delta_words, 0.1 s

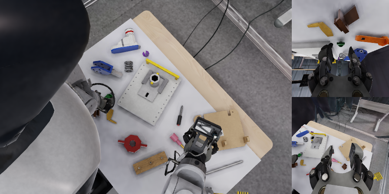R 184 867 141, 37 47 80, 90 1 -43, 54. L -160 1061 281, 19 94 28, -83 0 56, 45. Camera 1115, 0 96 26, 100 0 0

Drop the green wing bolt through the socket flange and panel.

R open 1 L right 3 down 15 away 4 tipaway 0 close 1
